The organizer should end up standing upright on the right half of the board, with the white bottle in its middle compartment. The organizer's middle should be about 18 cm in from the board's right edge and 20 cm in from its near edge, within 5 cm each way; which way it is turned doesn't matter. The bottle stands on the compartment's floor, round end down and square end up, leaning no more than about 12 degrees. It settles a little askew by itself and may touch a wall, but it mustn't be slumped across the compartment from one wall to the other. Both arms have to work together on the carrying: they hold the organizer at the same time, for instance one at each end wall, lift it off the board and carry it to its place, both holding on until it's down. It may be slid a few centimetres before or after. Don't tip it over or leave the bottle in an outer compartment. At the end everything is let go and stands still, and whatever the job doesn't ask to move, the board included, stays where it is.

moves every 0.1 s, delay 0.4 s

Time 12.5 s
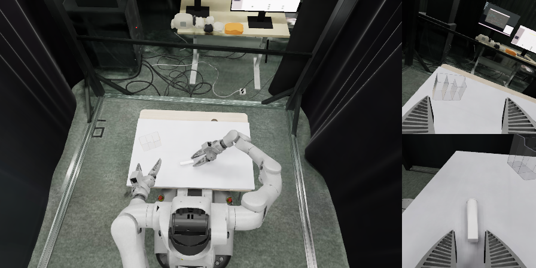C559 R495863413429568483478501597050e586779353 L437812391503537593595469509119e446767228

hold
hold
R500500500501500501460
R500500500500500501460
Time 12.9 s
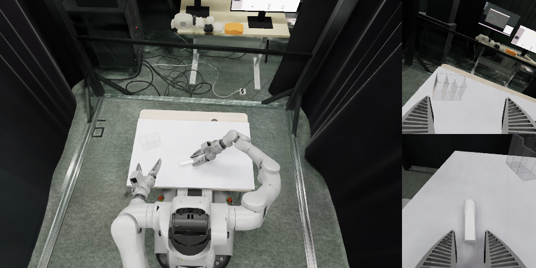C559 R494864414428568484478500598050e585779354 L437812391503537593595469509119e446767228

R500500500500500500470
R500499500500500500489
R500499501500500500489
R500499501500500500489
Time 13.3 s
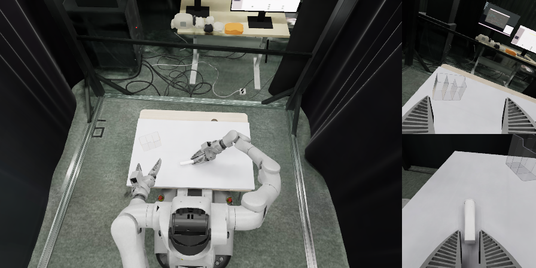C559 R494864414428567484478500598031e585779353 L437812391503537593595469509119e446767228

hold
hold
hold
hold
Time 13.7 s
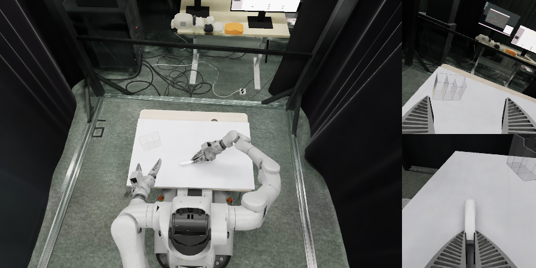C559 R494864414428567484478500597012e585779353 L437812391503537593595469509119e446767228

R500491501502498499490
R500483501504496499490
R499471502509492497490
R497462502513488496490
R492458506514486496490
R489460507514486496490
R484462508514486495490
R482463507514486495490
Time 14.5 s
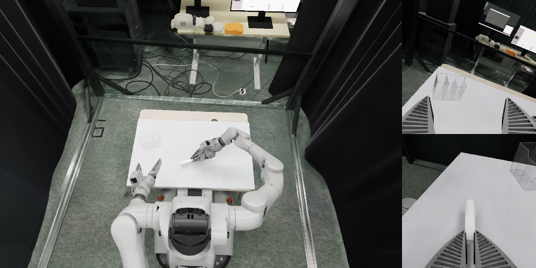C559 R493856414431571484469492595012e588775355 L437812391503537593595469509119e446767228

R480464508514486496490
R480466508514486496490
R476470508514485496490e485472520
R473472509514485496490e480470521
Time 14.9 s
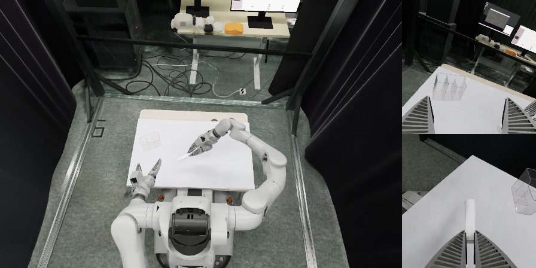C559 R489840417440578486450477584012e589766361 L437812391503537593595469509119e446767228

R469472515515486496490
R467478514515486496490
R467486511514485496490
R467489510513485496490
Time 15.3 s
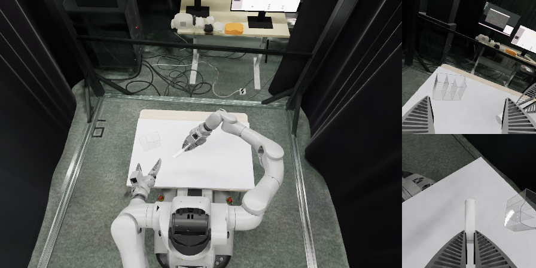C559 R481829420448585490433467567012e583758368 L437812391503537593595469509119e446767228

R467492510513485495490e466479512
R467494510514485495490e466478510
R467491514515485496490
R467495511514485496490
